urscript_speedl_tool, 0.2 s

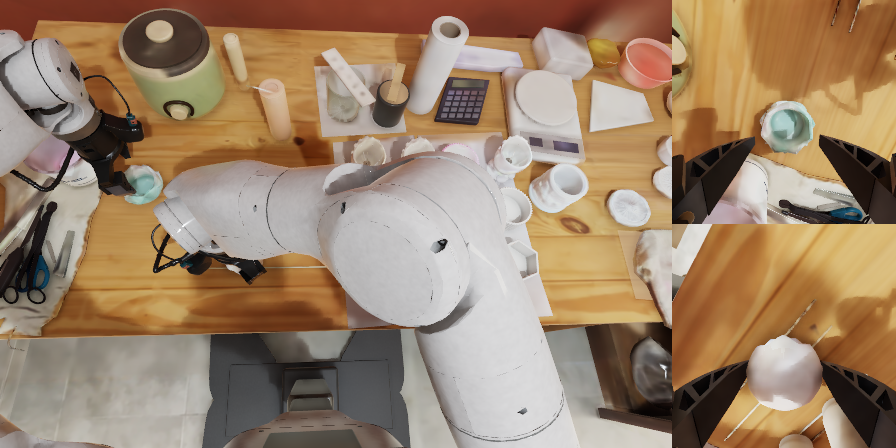R -138 693 184, 1 100 1, -66 0 76, 79. L -369 643 333, 0 100 0, 29 0 -96, 89. Camera 721, 6 94 34, 100 -7 0

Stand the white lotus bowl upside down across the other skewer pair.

speedl(in_tool([0.001, 0.001, -0.003, 0.03, -0.02, -0.01]), a=5) # right
rq_move(0) # right
speedl(in_tool([0.000, 0.000, 0.000, 0.00, 0.00, 0.00]), a=5) # left
rq_move(0) # left
